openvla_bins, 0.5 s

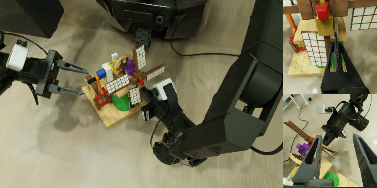R -139 -28 461, 98 22 -5, -22 96 -18, 45. L 9 -7 604, -56 -55 62, 83 -44 36, 0. Camera 642, 0 -58 -82

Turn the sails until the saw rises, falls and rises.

128 128 128 128 128 128 115 115 135 122 128 128 128 0
